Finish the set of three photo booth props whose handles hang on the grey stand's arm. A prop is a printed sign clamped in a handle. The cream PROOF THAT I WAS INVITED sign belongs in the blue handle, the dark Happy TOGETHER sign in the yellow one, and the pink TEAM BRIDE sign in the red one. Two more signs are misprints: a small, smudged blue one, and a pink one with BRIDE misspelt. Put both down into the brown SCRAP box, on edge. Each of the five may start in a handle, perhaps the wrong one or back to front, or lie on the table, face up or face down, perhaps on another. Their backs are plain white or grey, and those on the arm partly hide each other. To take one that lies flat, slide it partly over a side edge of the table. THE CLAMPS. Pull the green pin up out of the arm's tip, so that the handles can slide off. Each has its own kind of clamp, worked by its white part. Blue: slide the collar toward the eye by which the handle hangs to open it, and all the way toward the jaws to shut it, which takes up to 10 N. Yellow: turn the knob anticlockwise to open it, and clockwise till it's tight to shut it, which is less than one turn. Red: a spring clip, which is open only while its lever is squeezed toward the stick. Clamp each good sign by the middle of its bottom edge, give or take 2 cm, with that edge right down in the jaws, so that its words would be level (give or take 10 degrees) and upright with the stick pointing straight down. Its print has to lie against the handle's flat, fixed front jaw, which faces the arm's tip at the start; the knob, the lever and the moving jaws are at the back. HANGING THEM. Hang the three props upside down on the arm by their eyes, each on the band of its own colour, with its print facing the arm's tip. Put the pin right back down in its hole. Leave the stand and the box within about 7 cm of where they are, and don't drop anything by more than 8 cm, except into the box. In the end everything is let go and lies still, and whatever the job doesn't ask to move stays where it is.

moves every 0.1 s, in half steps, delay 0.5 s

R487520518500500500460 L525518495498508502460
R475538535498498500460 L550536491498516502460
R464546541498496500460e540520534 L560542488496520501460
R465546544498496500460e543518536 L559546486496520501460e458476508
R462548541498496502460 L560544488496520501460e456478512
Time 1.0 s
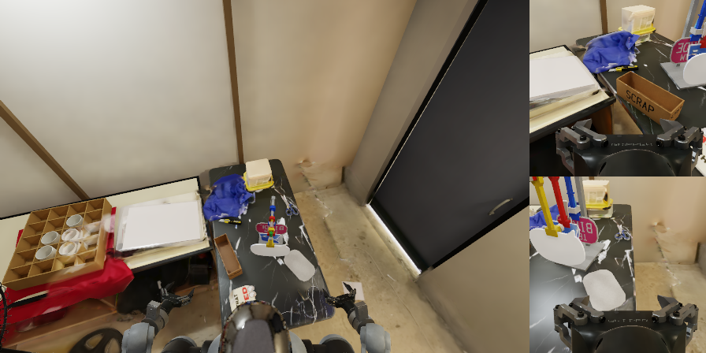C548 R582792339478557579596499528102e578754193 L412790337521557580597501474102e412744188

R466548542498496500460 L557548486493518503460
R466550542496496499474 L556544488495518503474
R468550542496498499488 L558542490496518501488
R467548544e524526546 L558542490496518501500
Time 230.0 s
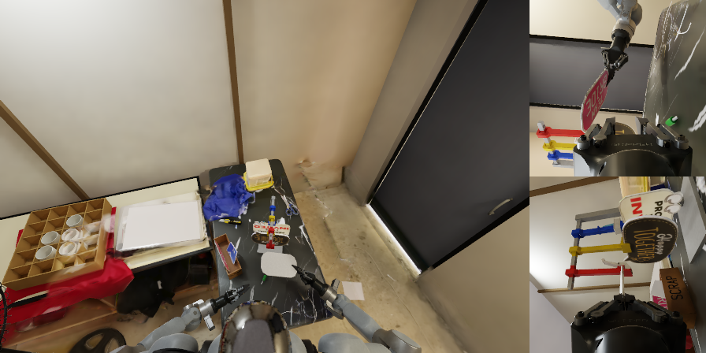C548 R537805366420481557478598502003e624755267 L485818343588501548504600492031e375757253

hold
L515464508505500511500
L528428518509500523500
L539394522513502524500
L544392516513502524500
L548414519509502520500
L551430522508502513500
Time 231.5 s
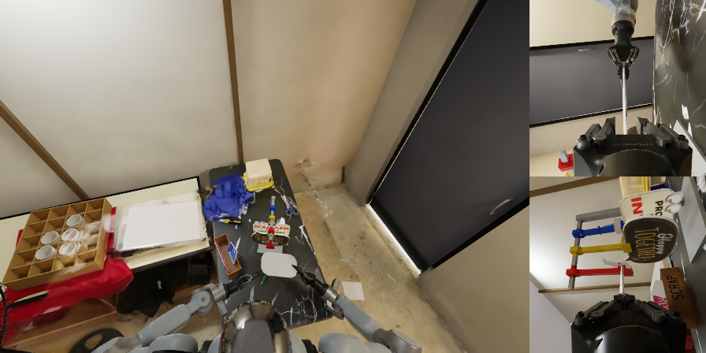C548 R538804366420481557478598501003e624755267 L501796352586518548478598502031e371752257

L509506505
L507506505
L509506505
L509506505
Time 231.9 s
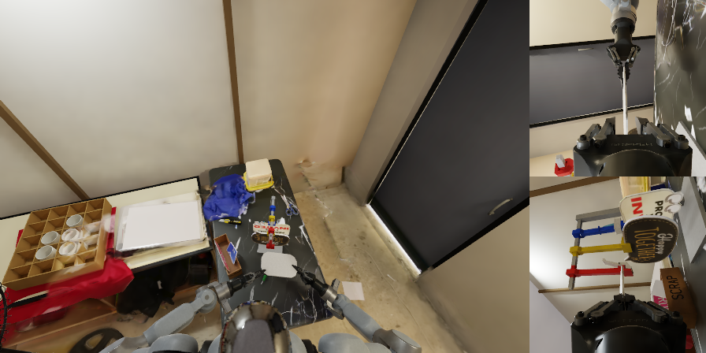C548 R538804366420481557478598501003e624755267 L505797354586518548478598502031e375756258

L507506505
L504506503500500500469
L500506502500500500469
L498504500500500500479
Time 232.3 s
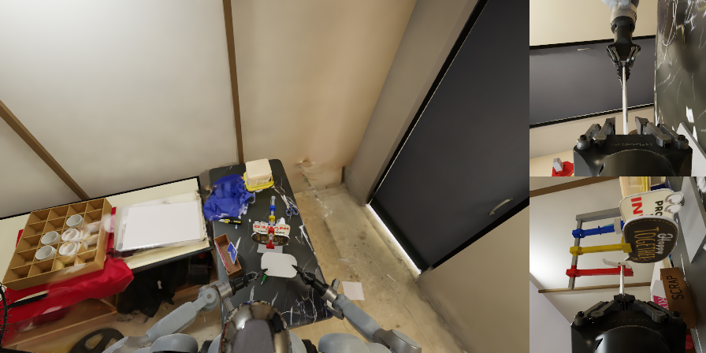C548 R538804366420481557478598501003e624755267 L507797355586518548478598502031e377759259

hold
hold
hold
hold
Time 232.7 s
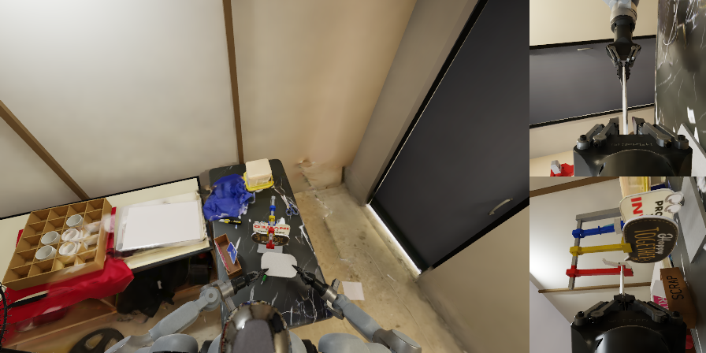C548 R538804366420481557478598501003e624755267 L508798356586518548478598502012e378760260

hold
hold
hold
R500500500500500500528
R500500500500500500528
R500500500500500500522
R500500500500500500507
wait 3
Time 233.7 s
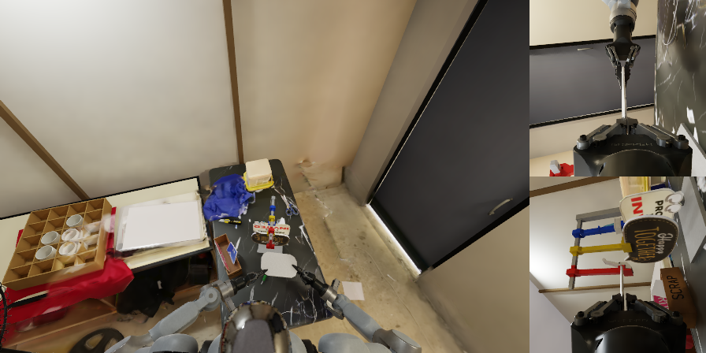C548 R538804366420481557478598501016e624755267 L508798356586518548478598502003e378760259

hold
hold
hold
R525506483
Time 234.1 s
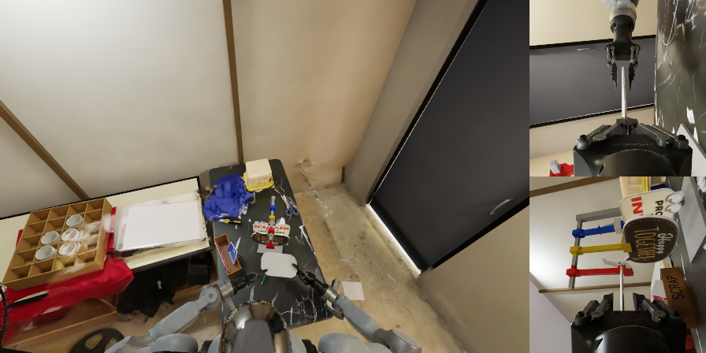C548 R538804366420481557478598501030e624754267 L508798356586518548478598502003e378760259

R549512467
R563524458
R536518473
R524504487506496489528 L497500504482500499497
R523490493513492482528 L495498505466500497497
R525478510520492475519 L496486512466500495497
R513472520524492471505 L497488510464500495497
R508466525524490471500 L495490509462498495497
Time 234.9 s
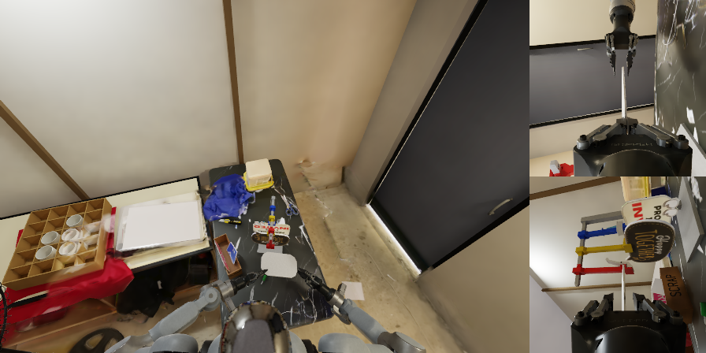C548 R546806361420480557478597502030e626752265 L508798356586518548478598502003e378760260

R509466523524490471500 L494488511464498495497
R508466525524490471500 L495490509464500495497
R507468525524490471500 L494490511464500495497
R505466525524490471500 L492494513464500497497
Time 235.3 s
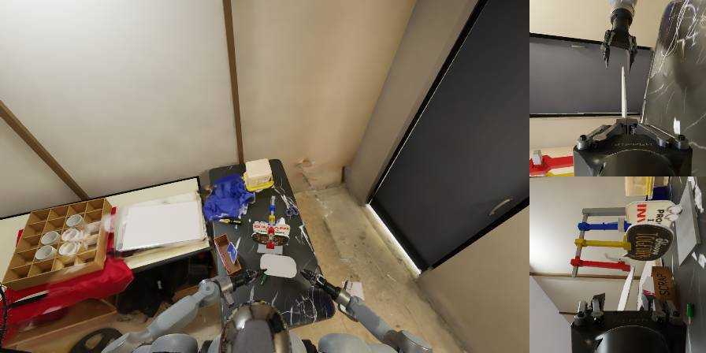C548 R550804360415487551492599511056e629746265 L507799357586528543480595478003e377759262

R505466525524490471500 L492496515464498497497
R503466525524490471500 L492496517462498495497e517514525
R500468526526488473500 L492500517462498495497e520516527
R494468525526488473500 L490502525462496497497
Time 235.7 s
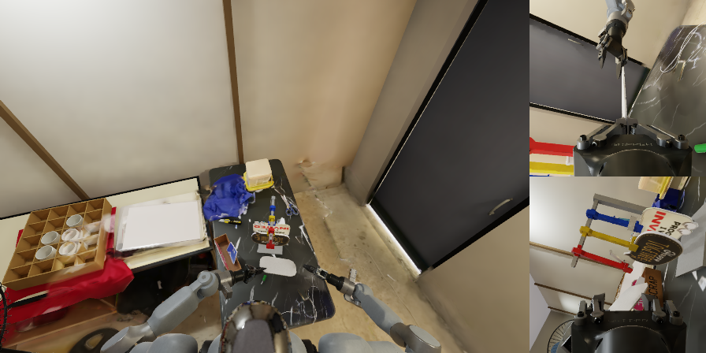C548 R552799365410498543511596527057e632740268 L506798358587536534484586451003e377759267

R492470527524488473500 L490504527462496497497
R486470524524486475500 L490508531464496497497
R484474526526484475500 L487516533462496499497
R478476527525484477500 L486522538462496499497
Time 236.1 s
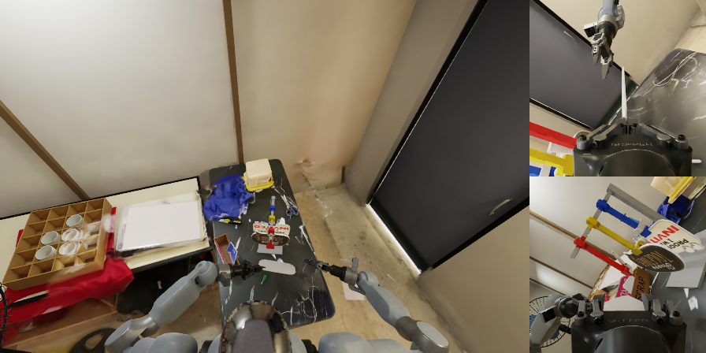C548 R553793369408511537528585544057e635734270 L505798359588541523486569429003e379760273

R474476529523484477500 L485528546462496499497
R470480524521484481500 L482538556465496501497
R471480522518484484500 L481544562469496504497
R473486518514486486500 L482542556473496504497
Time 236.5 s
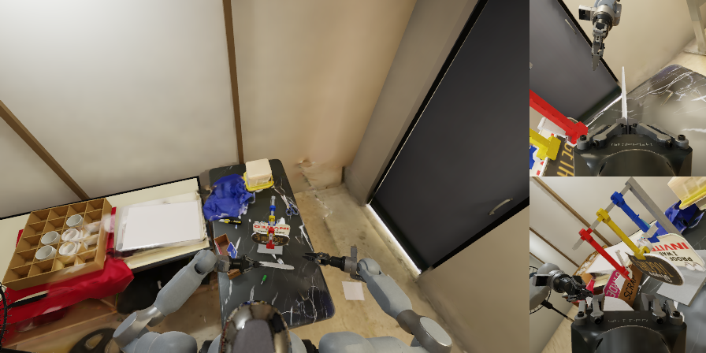C548 R551789374408524530538569561057e635731273 L503799363589545513489547412003e383762280

R471488518514486486500 L484542556475494505497
R467492518516486486500 L483544560477494505497
R465490517516486488500 L486540559477496503497
R457492520518482484500 L489526561486496502497
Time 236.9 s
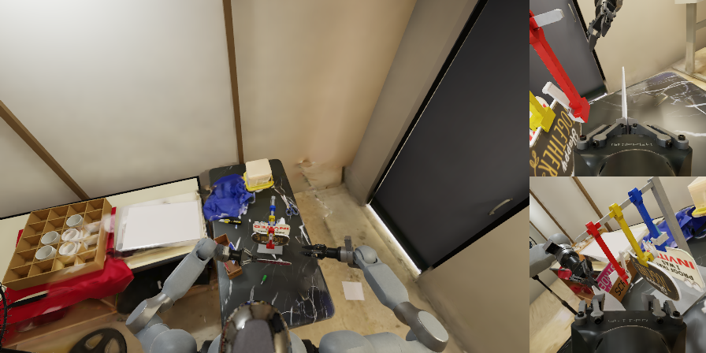C548 R547785379409534524540552575057e634731278 L500805372588547502490522403003e390763291

R446492527521476481500 L495516564492496501497
R439488530521474481500 L499508538
R441488532521476481500 L500504514
R445492529521478483500 L500504500e489484508
